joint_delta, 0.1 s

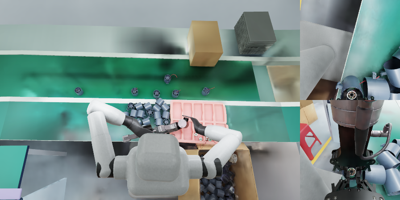R joints 41 45 -96 -92 31 -16 34, 203 30 65, -23 88 -41, 97 26 0, 14. L joints -84 18 127 -118 63 -46 -43, 193 56 53, 0 0 -100, 96 27 0, 22. Camera 32 29 1347, 32 0 -95, 0 -100 -1

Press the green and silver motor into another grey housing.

R499500498501499503500501 L507498504507509502504478
